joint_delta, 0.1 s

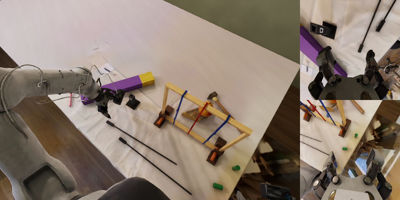R joints 107 -4 -87 -130 8 11 52, 413 -255 211, 62 36 -70, 50 -86 0, 101. L joints -82 -48 118 -106 21 -39 13, 342 423 110, 22 -33 -92, -88 -46 -4, 96. Camera 177 17 868, 38 33 -86, 66 -75 0

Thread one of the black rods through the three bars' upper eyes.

R500500500500500500500501 L464474482393571520500501
